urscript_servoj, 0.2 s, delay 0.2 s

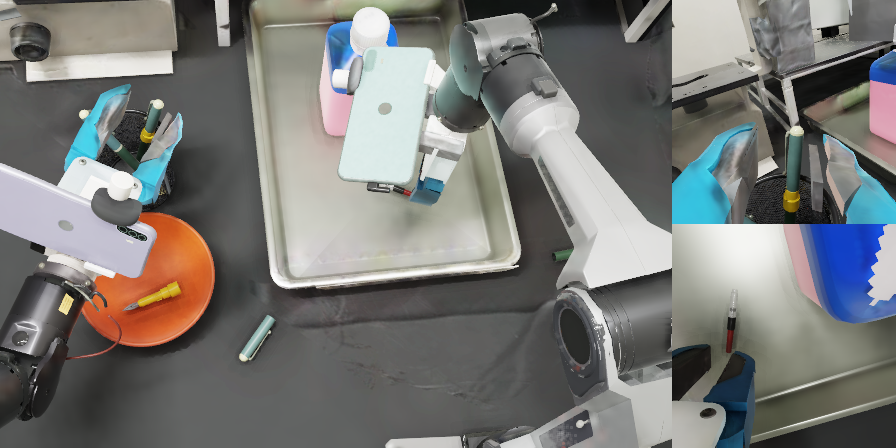R joints 9 98 -76 0 68 74, 336 -249 51, 11 -2 -99, 92 -38 10, 21. L joints -20 89 -20 -1 -58 148, 423 66 138, 87 -47 -14, -49 -85 -21, 26. Camera 4 3 866, 34 -15 -93, -18 -98 9
servoj([0.1530, 1.7055, -1.3193, 0.0039, 1.1935, 1.2959]) # right
rq_move(209) # right
servoj([-0.3528, 1.5513, -0.3458, -0.0094, -1.0116, 2.5796]) # left
rq_move(197) # left

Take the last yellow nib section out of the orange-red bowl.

servoj([-0.3482, 1.2476, -0.2814, 0.0007, -0.7588, 2.5325]) # left
rq_move(212) # left
